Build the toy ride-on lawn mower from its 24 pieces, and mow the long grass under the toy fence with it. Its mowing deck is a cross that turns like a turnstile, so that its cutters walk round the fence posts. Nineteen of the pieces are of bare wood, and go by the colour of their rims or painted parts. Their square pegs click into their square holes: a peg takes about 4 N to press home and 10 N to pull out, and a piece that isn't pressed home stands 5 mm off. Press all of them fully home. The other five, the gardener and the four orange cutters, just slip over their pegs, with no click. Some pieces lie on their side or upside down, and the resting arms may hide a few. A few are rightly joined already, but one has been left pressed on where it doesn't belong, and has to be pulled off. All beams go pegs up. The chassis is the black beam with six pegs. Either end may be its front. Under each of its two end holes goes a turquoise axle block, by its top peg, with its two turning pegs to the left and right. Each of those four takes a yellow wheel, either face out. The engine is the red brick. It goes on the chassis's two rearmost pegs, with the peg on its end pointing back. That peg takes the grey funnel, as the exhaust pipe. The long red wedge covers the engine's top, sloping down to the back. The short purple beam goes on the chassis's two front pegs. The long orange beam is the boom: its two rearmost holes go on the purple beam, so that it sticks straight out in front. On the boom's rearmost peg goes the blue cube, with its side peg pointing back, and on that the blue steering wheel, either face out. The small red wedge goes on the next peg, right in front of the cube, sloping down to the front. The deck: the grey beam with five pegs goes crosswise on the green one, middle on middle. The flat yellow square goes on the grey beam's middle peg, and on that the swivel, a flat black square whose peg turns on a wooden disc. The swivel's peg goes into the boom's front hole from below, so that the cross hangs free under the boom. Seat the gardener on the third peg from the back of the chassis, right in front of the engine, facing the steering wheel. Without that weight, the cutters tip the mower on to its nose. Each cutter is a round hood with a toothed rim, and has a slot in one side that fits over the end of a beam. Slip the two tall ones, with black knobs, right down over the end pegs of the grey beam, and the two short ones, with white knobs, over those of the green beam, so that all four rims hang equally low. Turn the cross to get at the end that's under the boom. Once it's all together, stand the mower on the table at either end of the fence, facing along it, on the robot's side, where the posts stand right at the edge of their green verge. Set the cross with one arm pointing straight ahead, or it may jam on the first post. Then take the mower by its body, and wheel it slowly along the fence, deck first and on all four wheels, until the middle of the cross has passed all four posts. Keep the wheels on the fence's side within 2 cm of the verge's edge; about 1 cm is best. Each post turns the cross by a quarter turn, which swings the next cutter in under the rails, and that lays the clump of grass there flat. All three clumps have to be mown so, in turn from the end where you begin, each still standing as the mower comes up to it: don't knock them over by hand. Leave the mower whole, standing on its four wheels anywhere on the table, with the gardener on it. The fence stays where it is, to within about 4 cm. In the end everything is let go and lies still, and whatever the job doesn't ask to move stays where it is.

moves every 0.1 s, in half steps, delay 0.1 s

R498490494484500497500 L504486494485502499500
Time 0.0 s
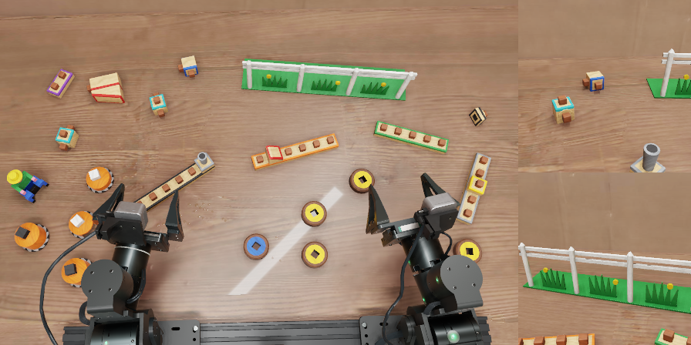C570 R558677312475502597597505524094 L452682309515510598599498486094

R497480486470498493500 L510474486470502500500
R495448480468496492500 L511446482466502501500
R495422480471496491500 L509422484473502503500
R492428482469496489500 L506426485472500503500
R490434484469494489500 L506434485468500505500
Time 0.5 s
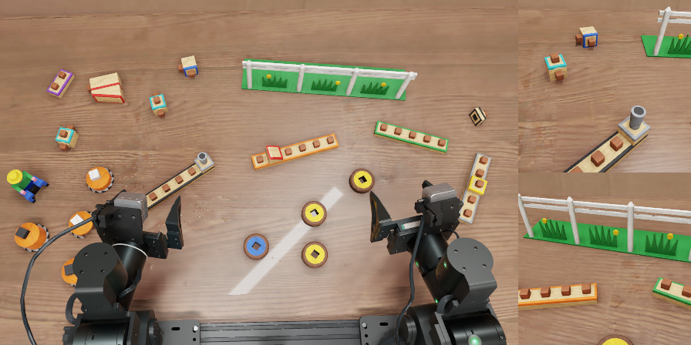C570 R558676307475535590597506524094 L454679304516538591599493485094

R495436485469496489500 L506434487468502507500
R497438486468496488500 L504432488468502507500
R495436487470494487500 L507434489469502508500
R494438487470494487500 L507434489470504510500
R494440487470494485500 L505436490470504512500
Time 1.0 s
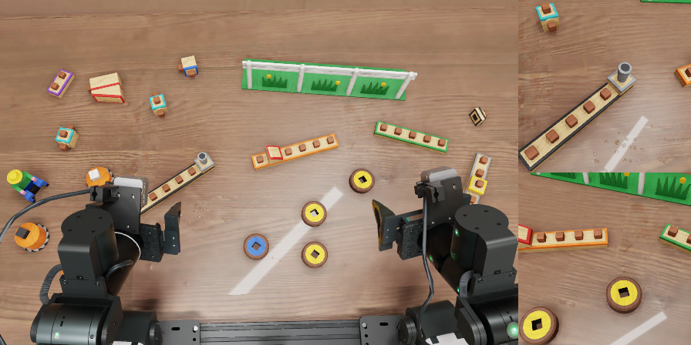C570 R557669301476564573596506527094 L456670299517566573598493483094

R496440489470494485500 L503438490468504513500
R497442491471494482500 L505440490468506513500
R497442492471492482500 L506440492471506514500
R497444492471490482500 L508440491472508516500
R496446493471490482500 L508442491472508516500
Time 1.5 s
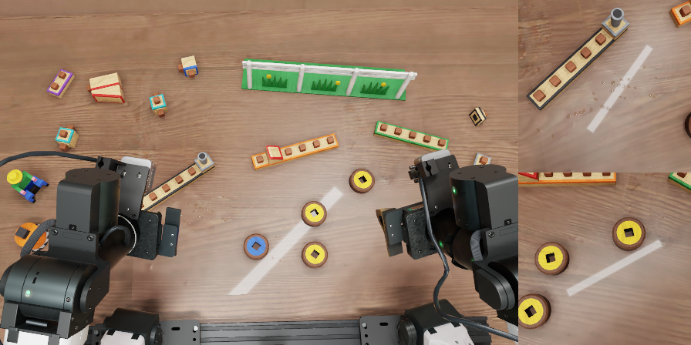C570 R557661296482586547595503530094 L458661294514586548598496479094

R496458499485492488500 L503456501485504511500
R497470510500496494500 L501472508498500507500
R500482506506498498500 L498482505
R499482504508500499500 L499482503
R499482504508500499500 L499484504
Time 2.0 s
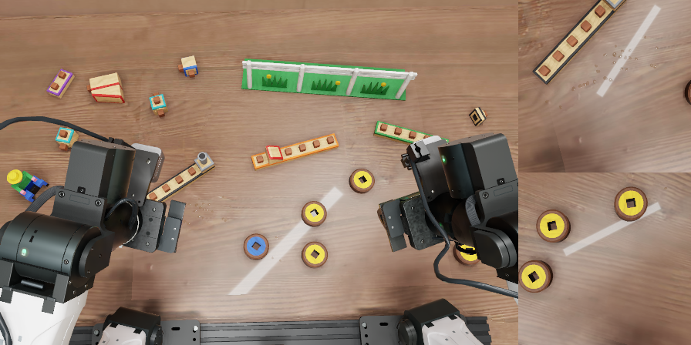C570 R556659295485592537594502533094 L458658294510591540597499477094

R499482504508500499500 L499486503
R501484504506500500500 L499490503
R501490502 L501494502
R500494500
hold
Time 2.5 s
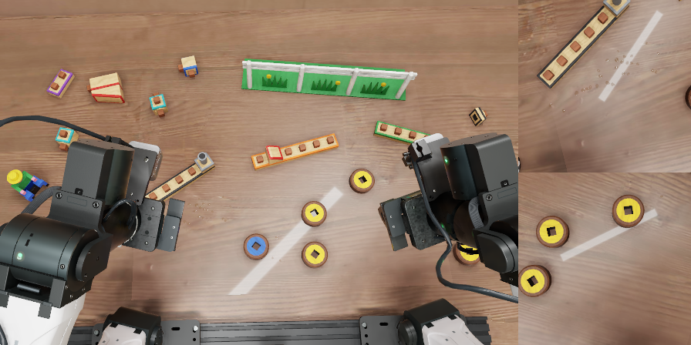C570 R556657296486591540594500534094 L458656294509590542597500478094

hold
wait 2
R517470513508512504500 L481468513509490497500
R533440529516524505500 L462438526518478496500
R544418542523530507500 L450416534526472495500
R548418543523530505500 L450416534524472496500
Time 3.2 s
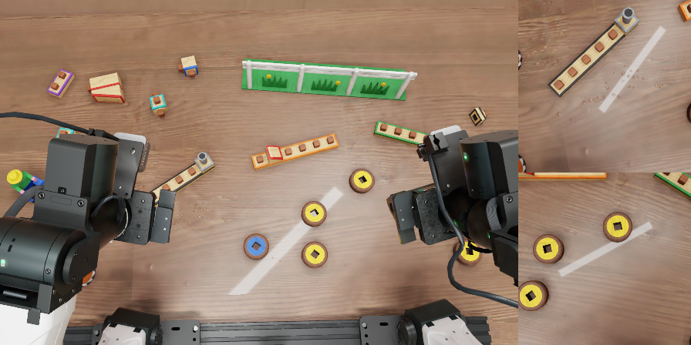C570 R560646299487585551597500526094 L454647297506586551599500487094

R548422543520530504500 L450418534525474498500
R547426545518528504500 L450422538523474499500
R549424545520528504500 L447420537523476499500
R549424545520526504500 L447418537523476500500
R533454529513518502500 L466448524515486501500
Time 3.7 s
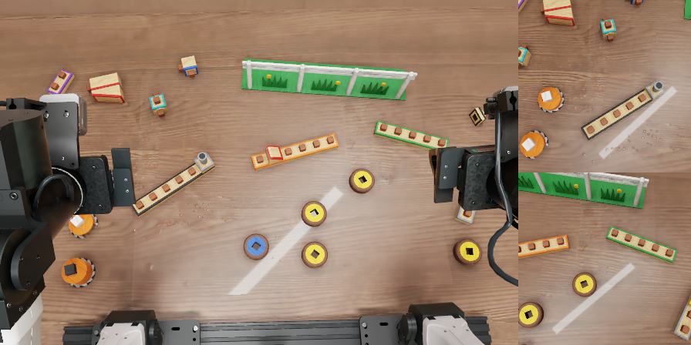C570 R569627308497573568600499506094 L443627305495574567600500507094

R517484518503510503500 L484480510506494500500
R508504510 L493500504
R507504508 L493502504
R506506506 L494502502
R506506506 L494502502
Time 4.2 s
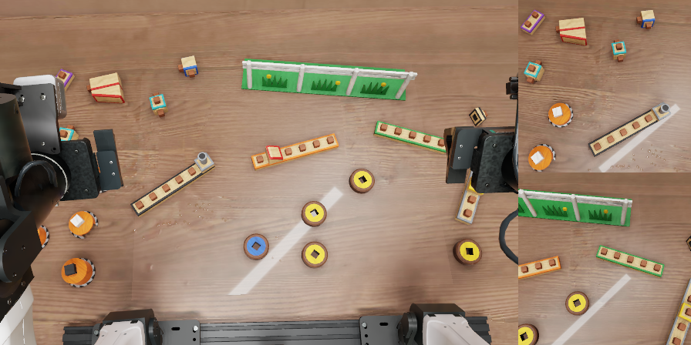C570 R571625310498573569600499503094 L441625306493573568600500510094

R504506505 L497502503
R501504504
hold
hold
L503502501
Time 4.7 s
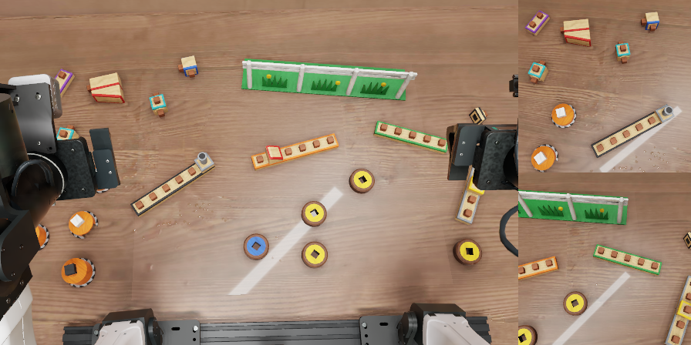C570 R572626310499573568600500501094 L441625306493572568599500510094

L503504501
hold
hold
hold
hold
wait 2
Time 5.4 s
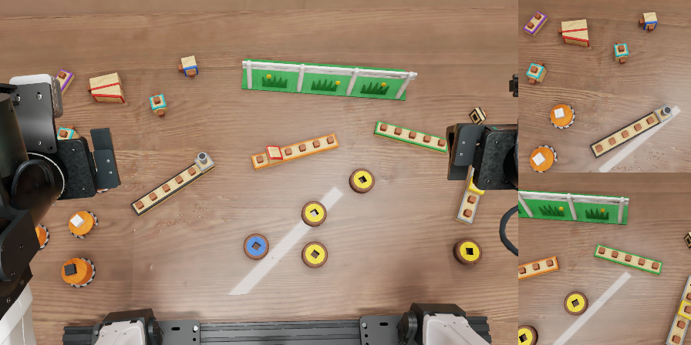C570 R572626310499573568600500501094 L441625306493573568600500510094

hold
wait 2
R521522493496510499500 L480520490496490499500
R543542483491520499500 L459540478491480499500
R540544482491518499500 L462538475491480499500
R544544479494520500500 L461536471494478500500
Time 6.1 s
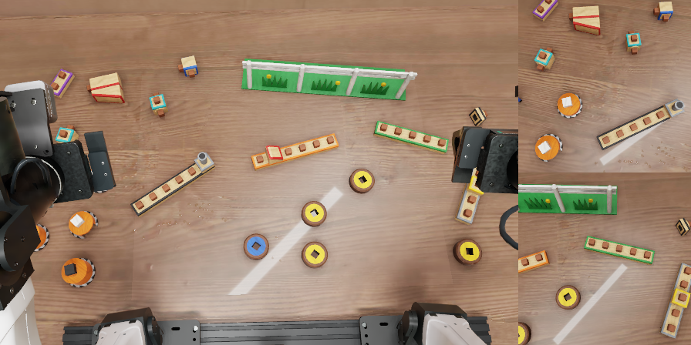C570 R577631309504576564600500493094 L436631305488577563598500518094

R550548479494524500500 L456540469496476499500
R542542480493520498500 L459536472496478499500
R542546480491520499500 L459538472493476498500
R550552479492524501500 L454544469491474499500
R542544481492522501500 L461538473493478498500
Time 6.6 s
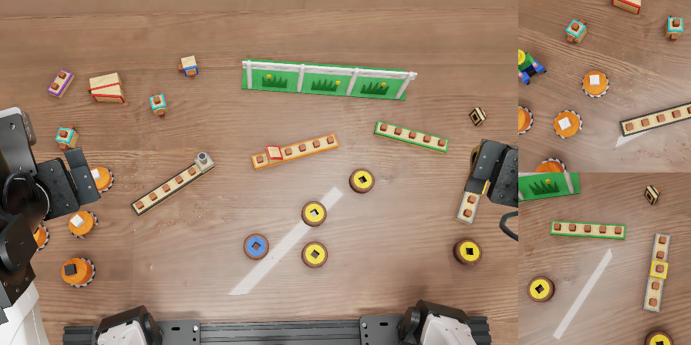C570 R587640304515580558597501474094 L426641299479580556593500536094

R540544480492520501500 L461536473493478498500
R540544482494520500500 L461534473495476498500
R542546480494522500500 L464536474495478498500
R525530485496512499500 L477522482497486499500
R521524487496510499500 L482518485497488499500
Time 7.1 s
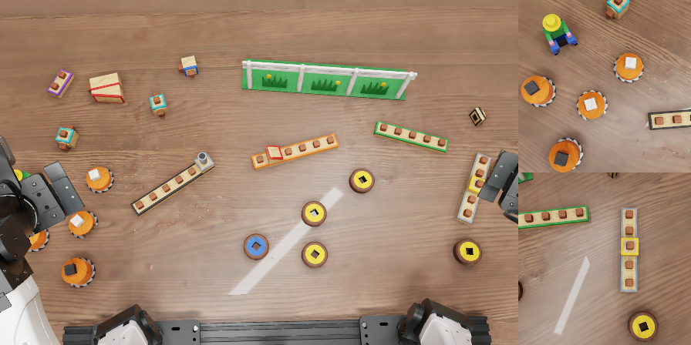C570 R595648301522583551592501460094 L418649295472583548587500550094

R521522488496510499500 L482514485497488499500
R521524488496510499500 L482516485497488499500
R518522492496508499500 L485514486498490501500
R515520493497506499500 L487512487500492500500
R515518493497506499500 L489508487500492500500
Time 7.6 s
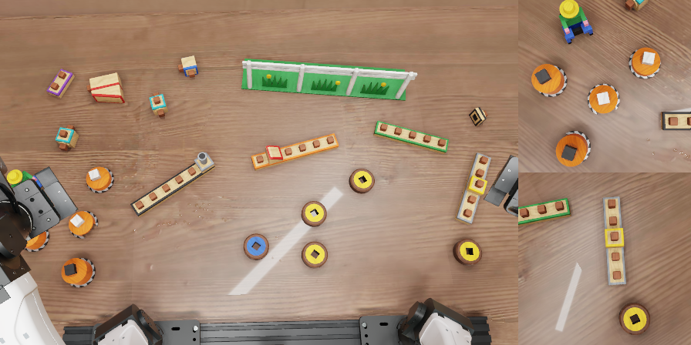C570 R599652299524585548588501453094 L415653292470585544583500556094

R514518491497506499500 L490506489500492500500
R512516492497506499500 L490508491500492500500
R510516492 L491508492500494500500
R507512496 L496504493
R503508497 L498498494
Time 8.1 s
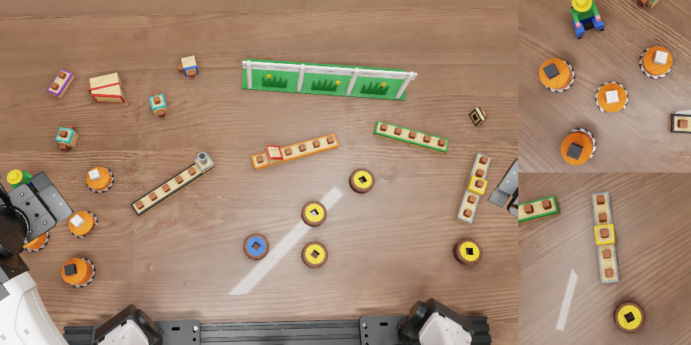C570 R602654298526585545586501449094 L413655291469586542580500559094

R501506497 L501496496
R501506497 L501496496
R501506497 L501496496
R499504498 L501496496
L501496497
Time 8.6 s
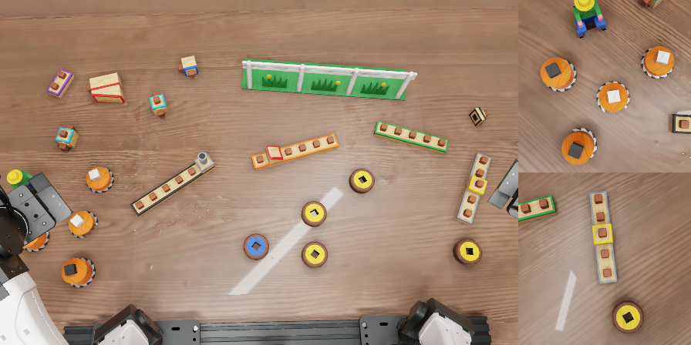C570 R602655298526585545586500450094 L413655291469585542580500560094

hold
hold
hold
L510514509495516498464
L519530519490532497464
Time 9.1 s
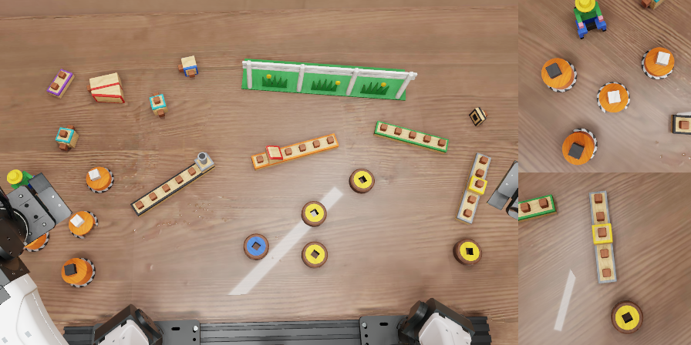C570 R602655298526585545587500450094 L413655291469585542581500559074

L525544525490544495484
L527550531490550495500
L531550534492554494500
L532550533492556494500
L536550532494558494500
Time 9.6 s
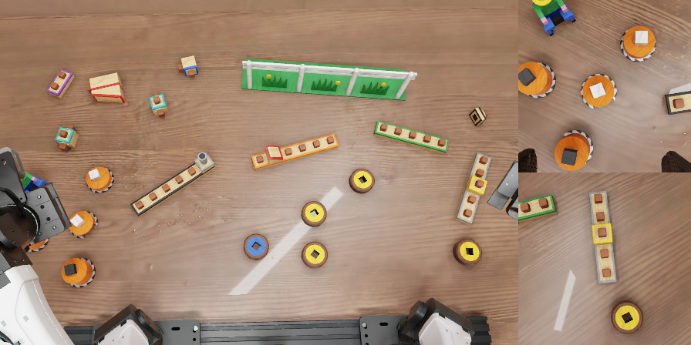C570 R602655298526585545587500450094 L416664295483589543593500536059

L539548533496560493500
L541548535499562492500
L541548535499562492500
L543548534502562493500
L545548533506560492500
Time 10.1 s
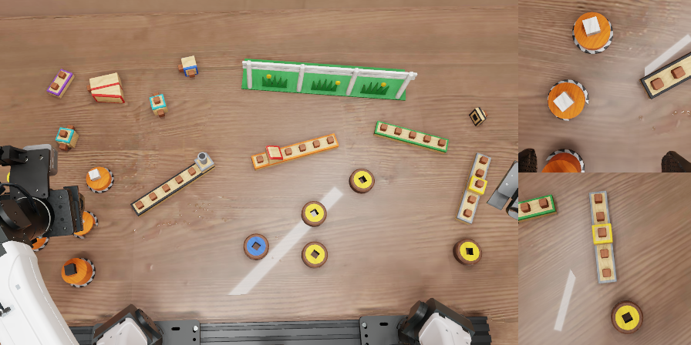C570 R602655298526585545587500450094 L421674300502590543600497502059

L546548531508560491500
L548548530508560491500
L549548532509560490500
L550548529511560490500
L551548527515558489500
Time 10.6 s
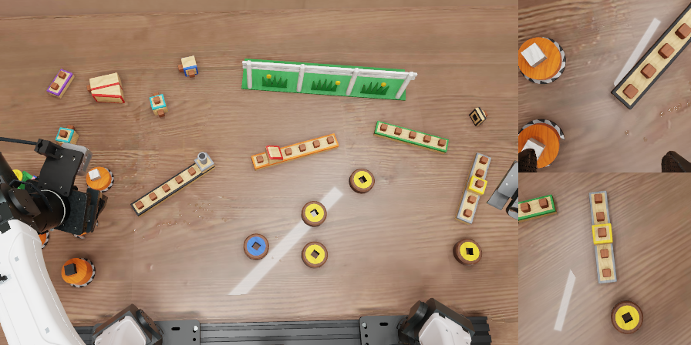C570 R602655298526585545587500450094 L428684306521588543595493468059

L553546526517558488500
L553546526519558487500
L553546526519558487500
L555548524521556487500
L554546522523554488500
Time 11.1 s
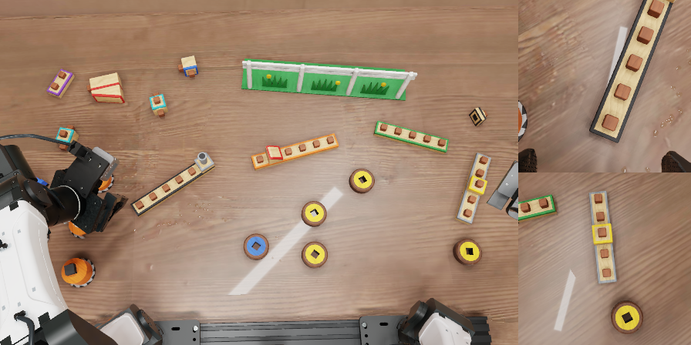C570 R602655298526585545587500450094 L434694311540582542578493438059

L545530514518540490500
L537528511517534488500
L531526511517528488500
L530532507515526489500
L525524504511520490500
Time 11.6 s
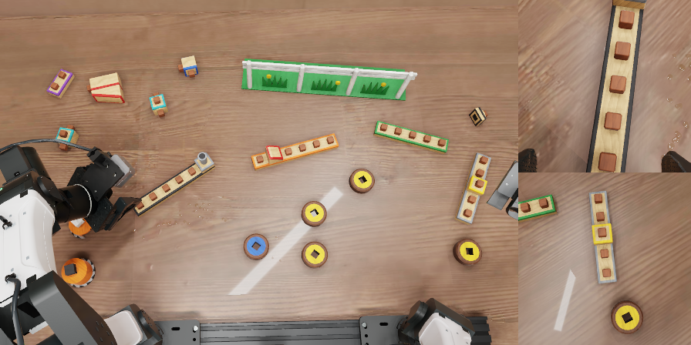C570 R602655298526585545587500450094 L439701313551576541564498423059

L525518504509516490500
L523514507506510492500
L525516506504508492500
L527516506501506491500
L528518503499506492500
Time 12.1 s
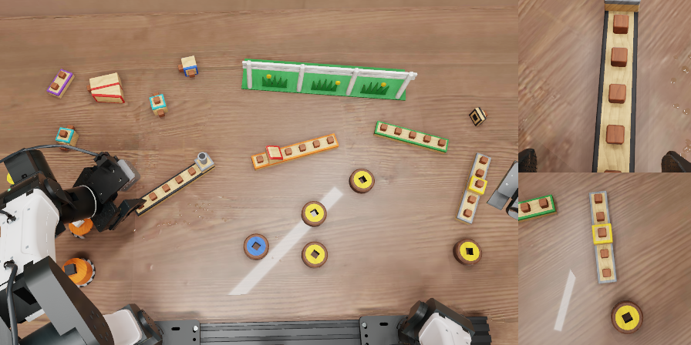C570 R602655298526585545587500450094 L440704315554573542560502420059

L526514502497506491500
L523510500497504491500
L519506500497502492500
L519504500497502492500
L518502498496502493500
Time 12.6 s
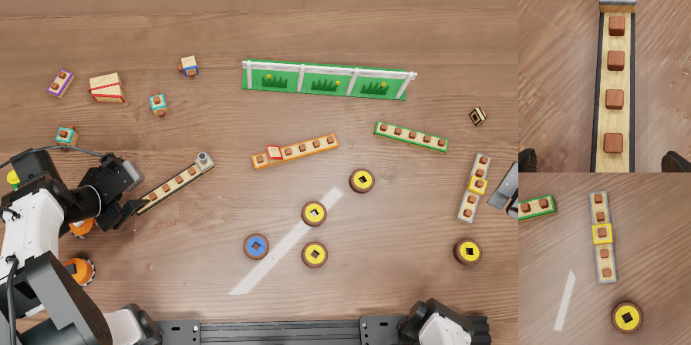C570 R602655298526585545587500450094 L441706315555573542559502419059

L516502499497502492500
L513502500497502492500
L508502499498500494500
L506502498
hold
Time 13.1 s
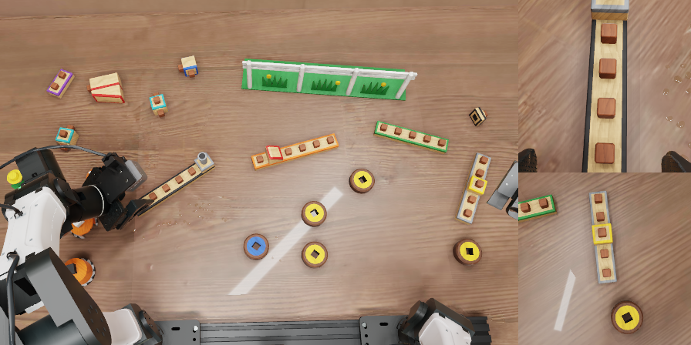C570 R602655298526585545587500450094 L443706315557571541558500419059

hold
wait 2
L519510513498502501500
L538520525
L553540524493500498500
L554556515486496496500
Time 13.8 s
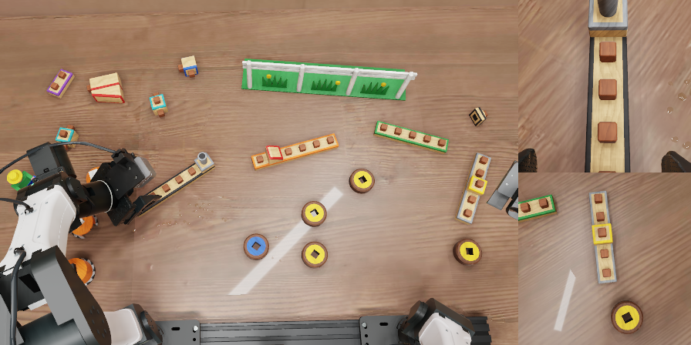C570 R602655298526585545587500450094 L449708320559570541555503416059

L542558507482494498500
L525556504485492499500
L513552506488492502500
L503542501491492503500
L505536502491494505500
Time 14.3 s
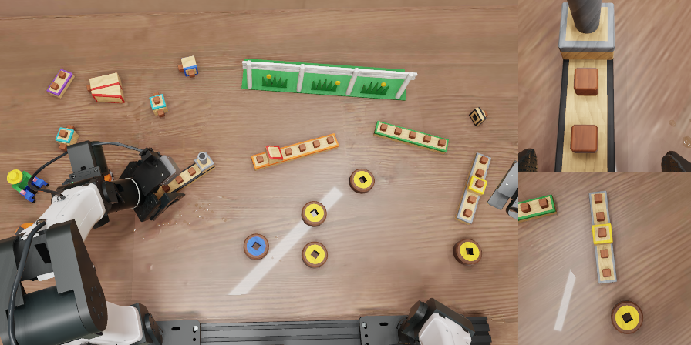C570 R602655298526585545587500450094 L457718322561570538555497417059

L504530507496494506500
L504530507496496506500
L503528503493496504500
L499522503493496504500
L494514502496496506500
